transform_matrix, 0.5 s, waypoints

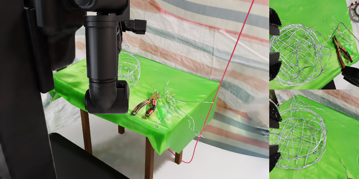R 310 4 195, 46 34 -82, -67 -47 -57, 32. L 464 168 208, -17 -58 -80, -94 33 -4, 33. Camera -578 -798 755, 66 52 -54, 62 -78 0
right matrix: 0.575 -0.674 0.465 0.310 -0.818 -0.466 0.337 0.004 -0.010 -0.574 -0.819 0.195; gripper: 0.032
left matrix: -0.286 -0.942 -0.175 0.464 -0.745 0.333 -0.578 0.168 0.602 -0.035 -0.797 0.208; gripper: 0.033

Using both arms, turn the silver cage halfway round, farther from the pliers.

right matrix: 0.498 -0.755 0.426 0.303 -0.856 -0.349 0.382 0.050 -0.139 -0.555 -0.820 0.175; gripper: 0.031
left matrix: -0.442 -0.839 -0.316 0.476 -0.688 0.544 -0.480 0.157 0.575 0.005 -0.818 0.200; gripper: 0.032
